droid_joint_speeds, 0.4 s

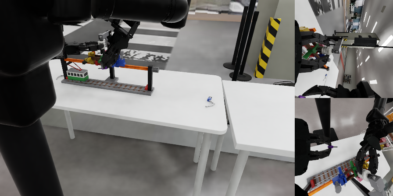R joints -76 -48 80 -104 -63 67 38, 429 -96 199, -7 50 -87, 91 -33 -27, 14. L joints -34 38 -60 -89 52 -7 -5, 589 -8 250, 66 -75 -3, -75 -66 2, 35. Camera -420 -484 559, 84 19 -50, 22 -98 1

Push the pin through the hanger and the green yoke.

[0.00, 0.00, 0.00, 0.00, 0.00, 0.00, 0.00, 1.00, -0.03, -0.06, 0.00, 0.11, 0.00, -0.01, -0.05, 1.00]
